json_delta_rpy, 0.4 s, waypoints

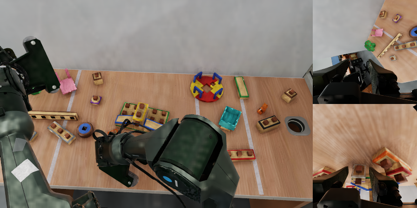R 217 32 17, 44 -27 -85, 48 88 -3, 53. L 269 327 283, 69 44 -58, -49 -31 -82, 53. Camera -112 -31 712, 58 3 -81, 6 -100 0

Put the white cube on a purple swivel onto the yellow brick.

{"right": {"position": {"x": -3.9, "y": 8.1, "z": 11.3}, "rotation": {"roll": 1.5, "pitch": -0.5, "yaw": 0.0}, "grip": 0.54}, "left": {"position": {"x": 0.0, "y": 0.2, "z": 0.1}, "rotation": {"roll": 0.1, "pitch": 0.1, "yaw": 0.0}, "grip": 0.54}}
